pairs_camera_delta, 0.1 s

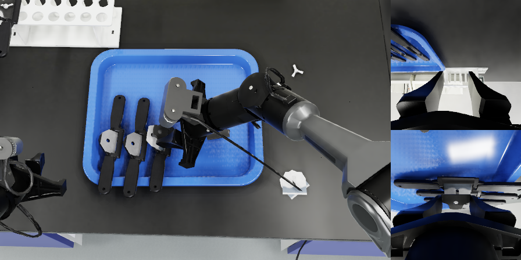R -53 2 844, -71 22 67, -13 89 -43, 42. L -279 48 761, 9 -43 90, -99 -9 5, 38. Camera 846, 0 -35 -94

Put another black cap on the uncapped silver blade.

R: position x=-6 y=+1 z=-6 rotation rx=-1.4 ry=-2.8 rz=+0.1 grip=-5 | L: position x=+0 y=+0 z=+0 grip=+1
